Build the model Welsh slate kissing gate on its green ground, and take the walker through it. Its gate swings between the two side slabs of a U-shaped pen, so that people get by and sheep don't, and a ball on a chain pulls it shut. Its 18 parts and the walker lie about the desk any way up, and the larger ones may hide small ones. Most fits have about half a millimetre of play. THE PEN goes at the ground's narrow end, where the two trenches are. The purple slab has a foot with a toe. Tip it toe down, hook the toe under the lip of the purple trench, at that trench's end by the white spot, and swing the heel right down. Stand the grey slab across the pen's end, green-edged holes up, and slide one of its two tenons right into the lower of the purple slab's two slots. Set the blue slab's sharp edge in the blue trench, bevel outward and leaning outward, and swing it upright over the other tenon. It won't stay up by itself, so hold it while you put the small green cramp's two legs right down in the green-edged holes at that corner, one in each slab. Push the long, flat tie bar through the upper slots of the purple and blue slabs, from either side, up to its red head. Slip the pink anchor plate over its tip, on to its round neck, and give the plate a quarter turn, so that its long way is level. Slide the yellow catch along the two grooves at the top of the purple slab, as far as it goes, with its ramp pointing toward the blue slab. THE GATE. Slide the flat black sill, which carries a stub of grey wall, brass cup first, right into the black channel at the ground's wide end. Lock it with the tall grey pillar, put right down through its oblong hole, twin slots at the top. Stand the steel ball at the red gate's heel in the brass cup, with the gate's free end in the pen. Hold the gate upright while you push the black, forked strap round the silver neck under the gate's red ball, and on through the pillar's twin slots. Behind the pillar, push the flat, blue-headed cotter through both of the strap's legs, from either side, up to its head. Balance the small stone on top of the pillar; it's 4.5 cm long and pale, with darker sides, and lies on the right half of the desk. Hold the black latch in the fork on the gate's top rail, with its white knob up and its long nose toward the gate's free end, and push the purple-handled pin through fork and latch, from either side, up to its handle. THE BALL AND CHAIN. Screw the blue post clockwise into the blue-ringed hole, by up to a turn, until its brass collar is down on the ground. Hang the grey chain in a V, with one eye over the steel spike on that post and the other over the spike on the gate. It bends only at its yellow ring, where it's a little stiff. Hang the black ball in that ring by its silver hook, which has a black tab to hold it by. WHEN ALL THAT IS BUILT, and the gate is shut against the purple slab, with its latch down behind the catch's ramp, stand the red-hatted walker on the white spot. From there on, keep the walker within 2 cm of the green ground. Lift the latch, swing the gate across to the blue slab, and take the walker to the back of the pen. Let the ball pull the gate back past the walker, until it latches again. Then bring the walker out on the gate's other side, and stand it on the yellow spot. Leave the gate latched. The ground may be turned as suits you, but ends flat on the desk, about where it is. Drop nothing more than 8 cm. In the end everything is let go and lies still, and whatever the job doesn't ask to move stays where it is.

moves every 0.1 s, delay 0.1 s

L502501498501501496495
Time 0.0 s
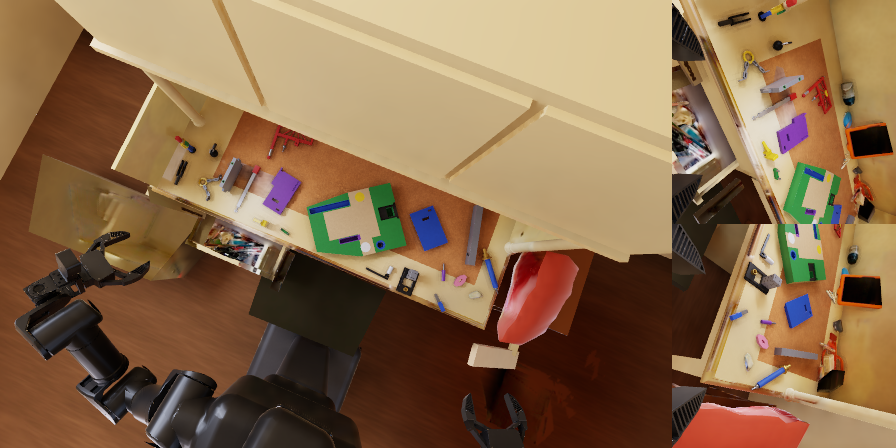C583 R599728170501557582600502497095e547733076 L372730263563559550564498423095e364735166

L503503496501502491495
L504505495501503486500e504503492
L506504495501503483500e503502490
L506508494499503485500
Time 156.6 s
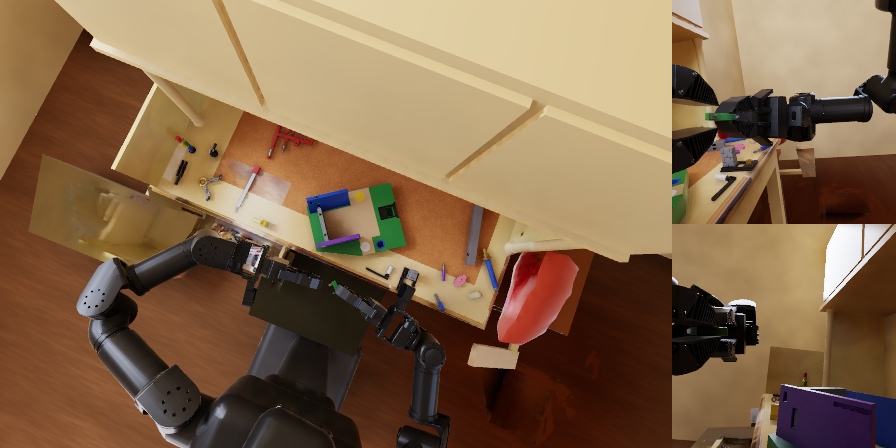C583 R502742232418482554489598517009e559750122 L491740235594514468491598517020e367704224

L498501504
L499501504
L499500503
hold
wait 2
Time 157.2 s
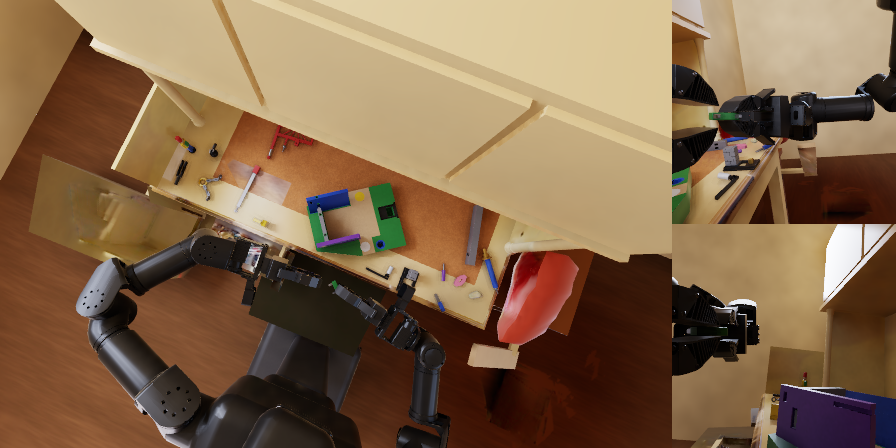C583 R502742232418482554489598517009e559750122 L491740236594514469491598518020e367703223

hold
R499501502501501496492 L498501498496499501509
R498501505502501492492 L495502497492498502509
R497499509504502487492 L493505496487496502507
R497499513505504483492 L492506496483495502500
R497496514505503484492 L492507496484495503500
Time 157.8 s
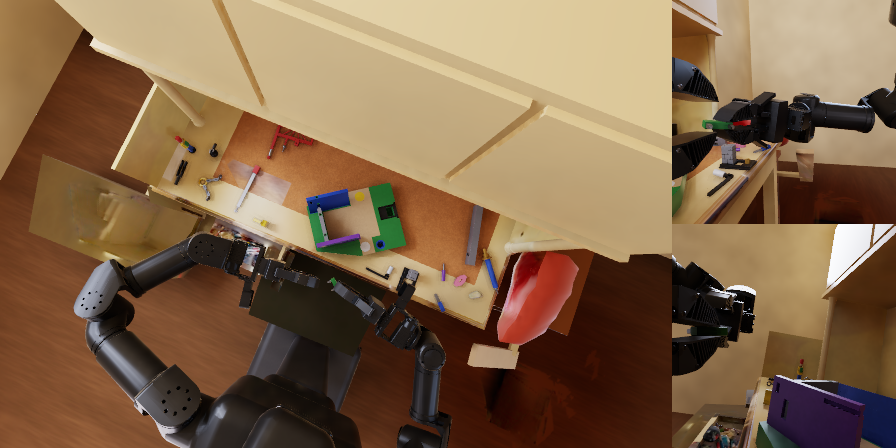C583 R501744235418492556504598519009e559750123 L489740236595511471489599503029e366703222

R497496513505502486492 L492507497486495503500
R496497513504502488492 L493506498488496502500
R495497513503502490492 L494506498489497502500
R495497514503502490492 L494506499490497502500
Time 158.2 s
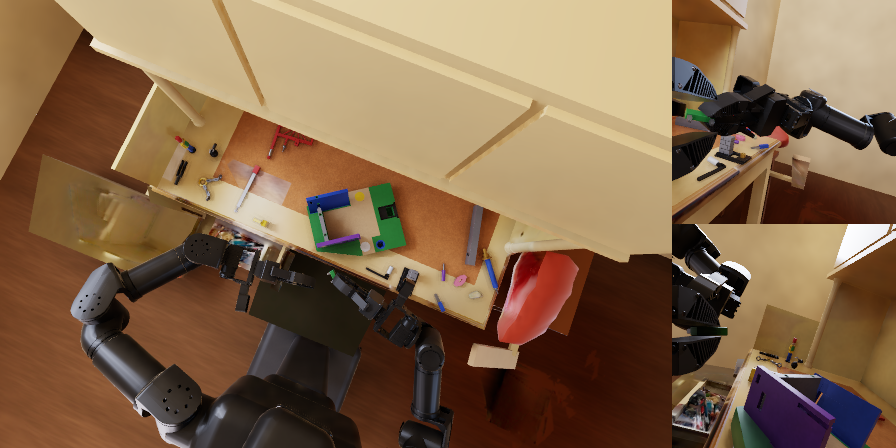C583 R501745240420506560524594523009e560749126 L486741235596509475486598483029e363703220

R495497514504502490492 L493506500490497501500
R495496513504501492492 L494506500491497501500
R495496513503501493492 L494506501492497502500
R495497514503501492492 L494506502491498502500
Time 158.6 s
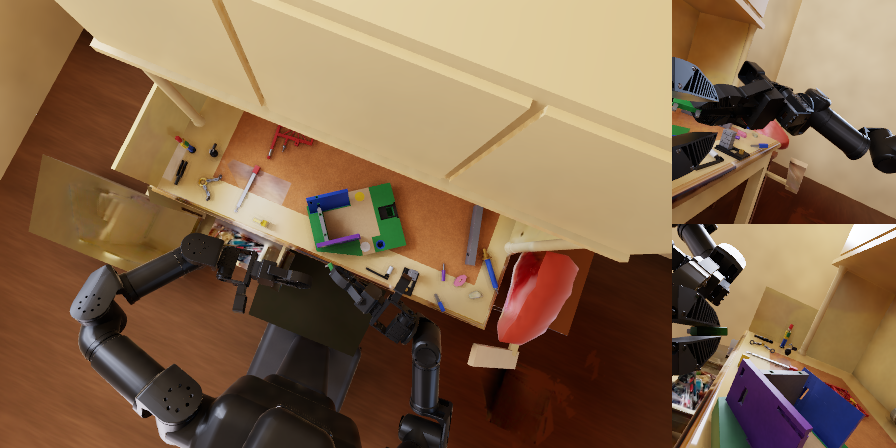C583 R499745246423514562537589526009e560749131 L484743236597508479486594470029e362703219

R494496514503501492492 L494506502491498501500
R495496515503502492492 L495506502491497501500
R496496511502501494492 L496505500493498501500
R495496510502500494492 L495506502494498501500
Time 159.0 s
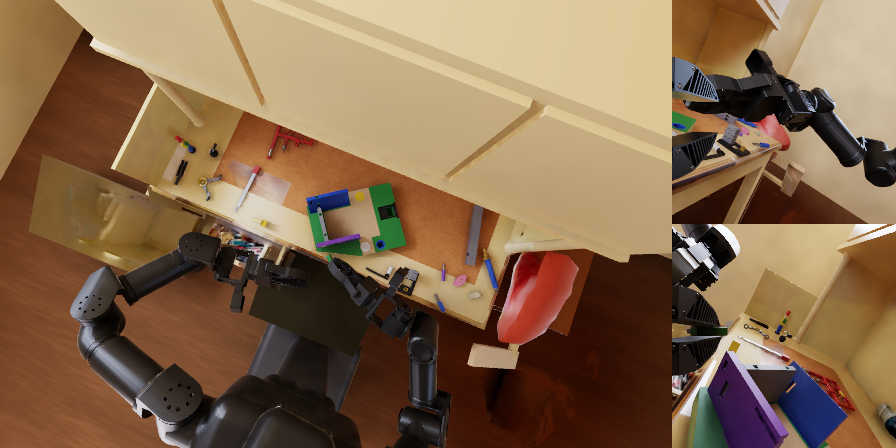C583 R498745251427521565548583527009e560749136 L482744237598506481486590458029e362703218

R495497513503501493492 L495505504493498501500
R495497514503501493492 L495506504492498502500
R495497514502501493492 L495506504492498502500
R496497514502501493492 L495506503493498501500
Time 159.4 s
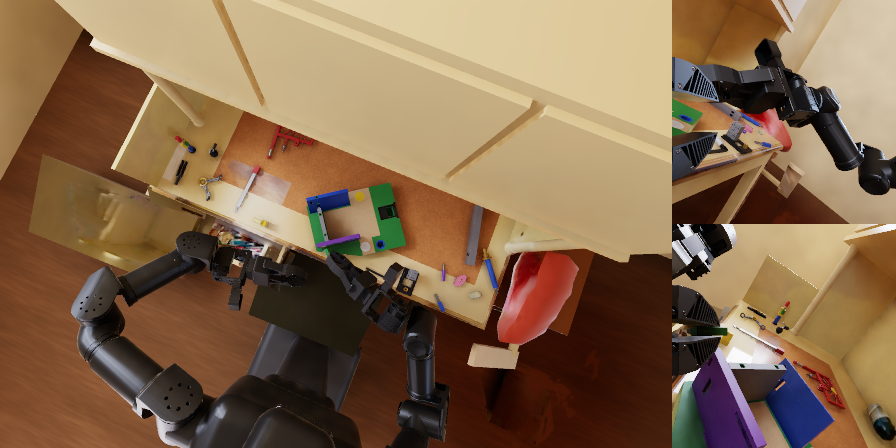C583 R497745256430526566556577529009e560748141 L480745239598506483486585449029e362703217

R495498513502501493492 L495506504493497501500
R495498514502502493492 L495506505492497501500
R495497514502501493492 L494507506492498502500
R495497514503501493492 L494507506492498502500
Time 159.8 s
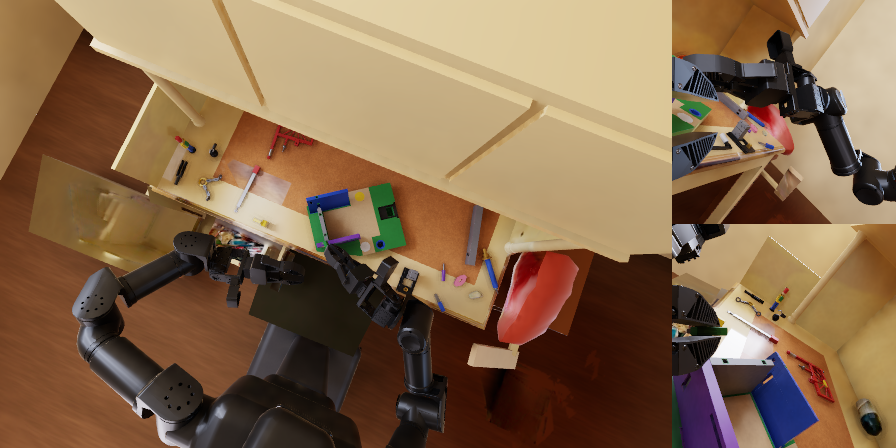C583 R496745262435532569565570529009e559748147 L478747241599506487487579440029e361704217

R496498514503501493492 L496506505493498501500
R495498513502501493492 L496506506492498501500
R496497515502502492492 L496506507492498501500
R494496515502501492492 L495507508492497501500e500507496
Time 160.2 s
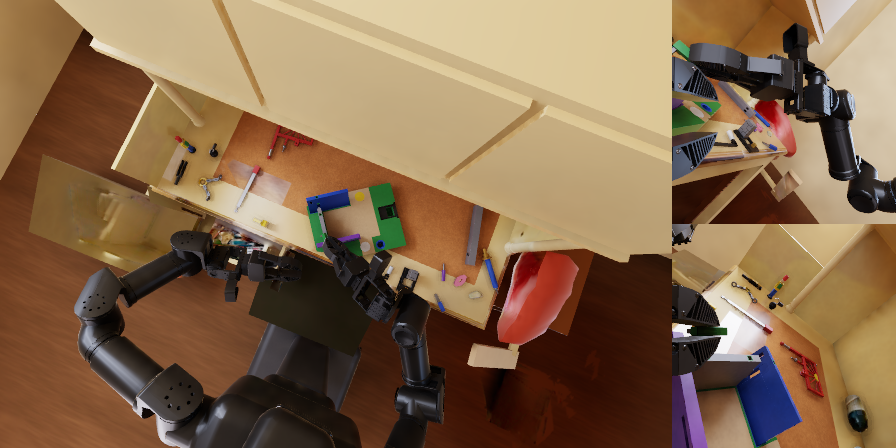C583 R495745268440537571573562530009e558746153 L476748245599506489488572432029e362704217

R494497514502501492492e505490516 L496507508491497501500e499506496
R496497512502501493492e507490513 L496506506493498501500
R497499511502501493492 L497506507493498501500
R497499514503502492492 L496506511491497501500
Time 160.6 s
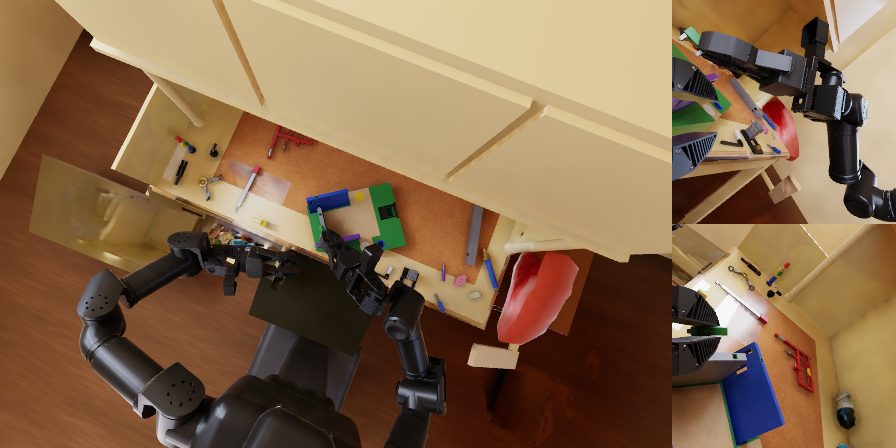C583 R493744273446541573580553530009e558743159 L474750248599506492490564424029e362706216

R495497515503501491492 L496507511491497501500
R494496514502501491492 L496507511491498502500
R496497510502501495492 L498505506494499501500
R496498508502501495492e506490509 L498505508495498501500
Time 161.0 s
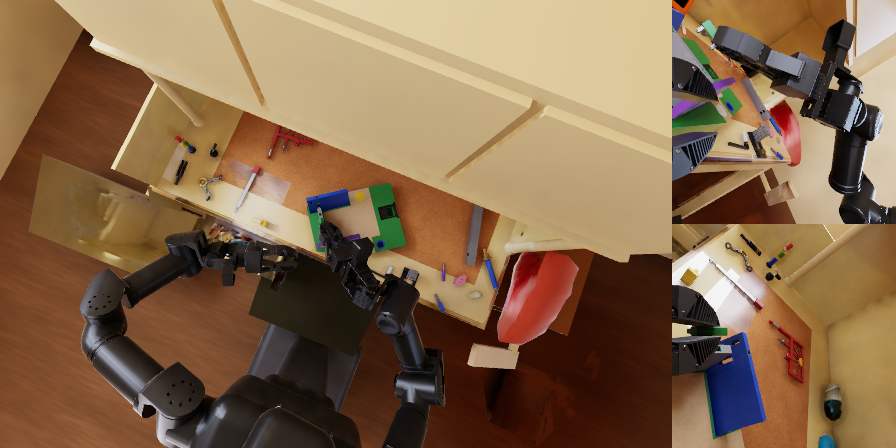C583 R492744278453545576586542529009e557741165 L473752253600507495492554416029e362707216

R498499510502501493492e507488512 L498505511493497501500
R497498511502501491492 L497506513492497501500
R497499511502502491492 L497506512492498501500
R495498508502501494492 L498505509494498501500
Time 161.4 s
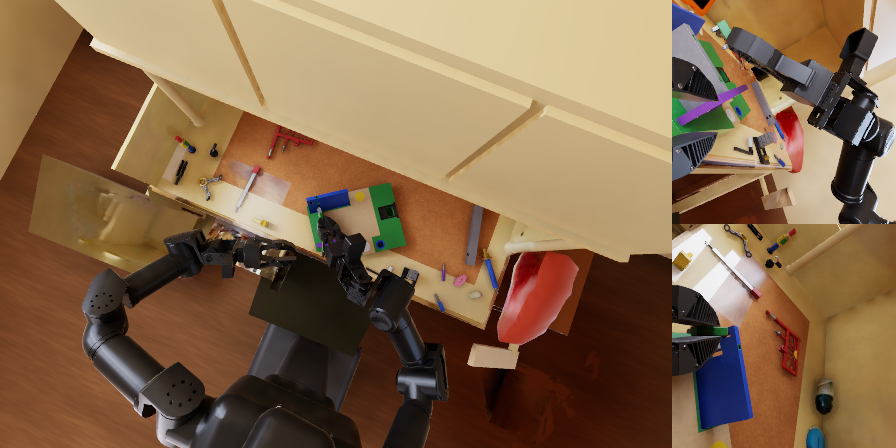C583 R491744282459547578591532528009e558737169 L471754258600508498494545411029e363707216

R497499507502501494492e504490509 L499505510494498501500
R498500507502501493492e505488510 L499505512492498501500
R498500507502501492492 L499505513492498501500
R499500508502502491492 L499505513492498502500
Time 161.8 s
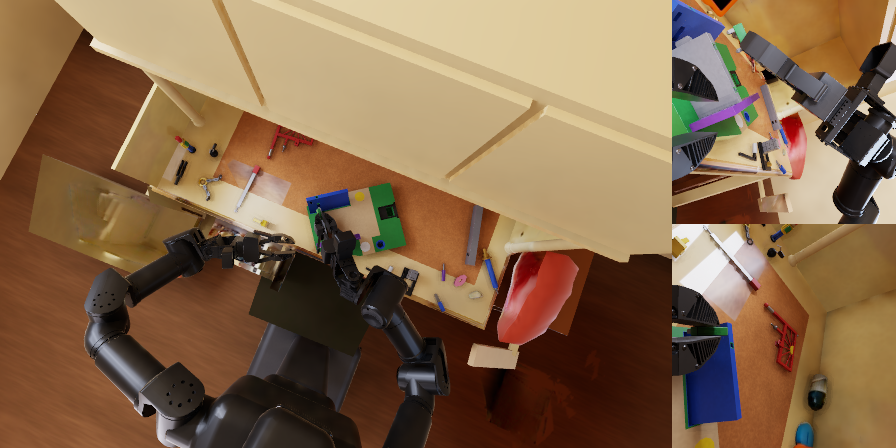C583 R490745285465549580594523527009e558734173 L470755263600509500497536407029e363708217

R497499507502501493492 L499505511493498501500
R497500505502500494492 L499504511494498501500
R498502504502501493492e503491507 L499505512493497501500
R497502504502501493492e503490508 L500504513492497501500
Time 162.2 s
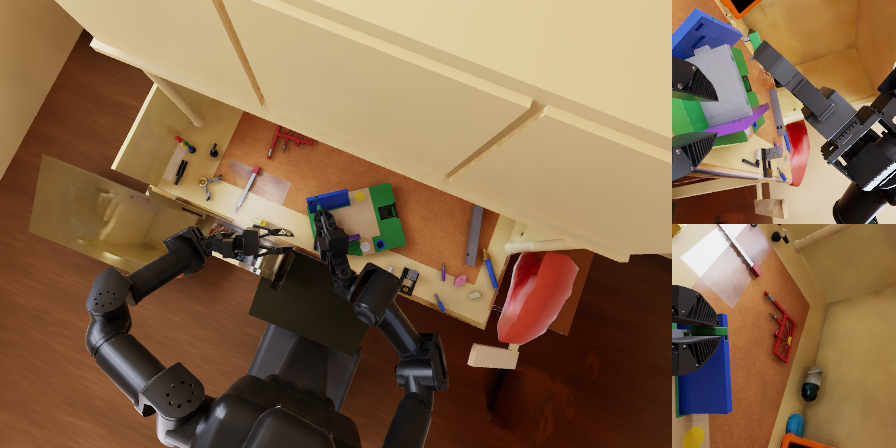C583 R490745288472550582596512525009e556732176 L470757268599511502500526403029e364708218

R499502504502501493492 L500505512492498501500
R501502504502501494492 L500504511493498501500
R498502503501501496492 L500504512493498501500
R498504502 L501504513492498501500
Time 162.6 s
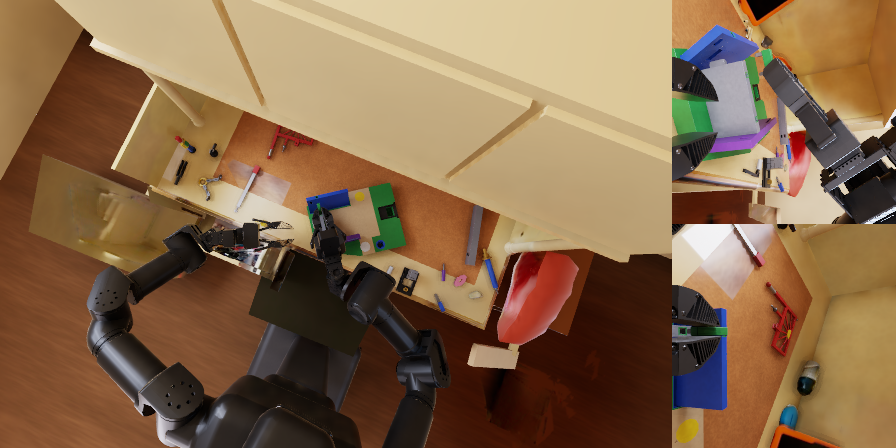C583 R490747289478550583597503524009e557730178 L469758273599512505503515401029e365709218

R498505502501500498492e505494503 L501503514492498501500
R499505502e506493503 L501503514493497501500
R501505501501500497492 L501502511494498501500e501504499
R500502501 L502502510493498501500e501504499
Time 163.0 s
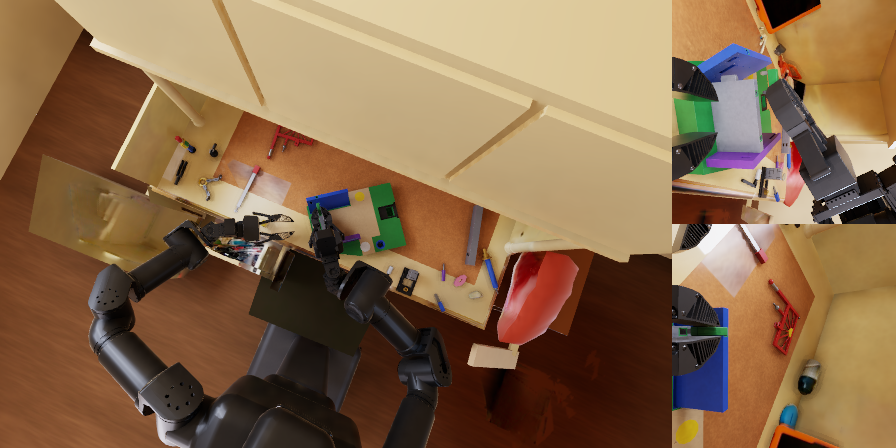C583 R489749290479550584597500524009e557729179 L469760279599515507506504400029e366709219

L502503513492497501500
R501498501 L502505512491498501500
R500498501e505493503 L502503513491497501500
R500498501e506492503 L502501509495498501500
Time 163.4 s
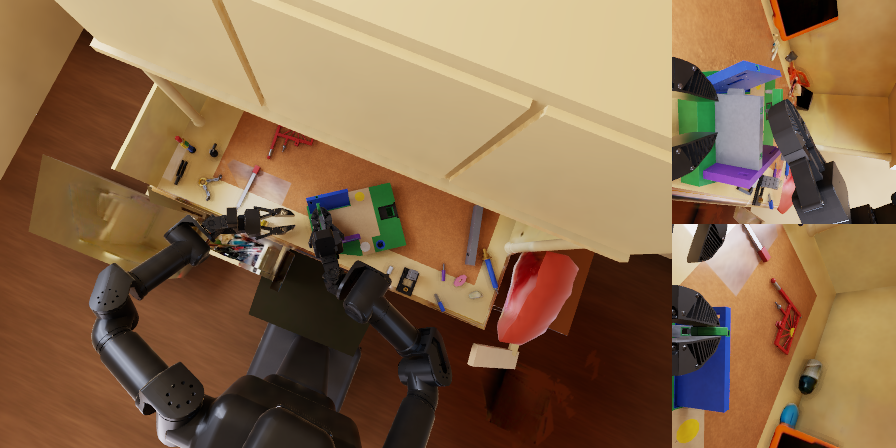C583 R489749290480550584597500524009e557728179 L469761284598517509510492401029e366710220

L503501508495499501500
L504502509492498501500
L503501510492497500500
L503501509493498500500
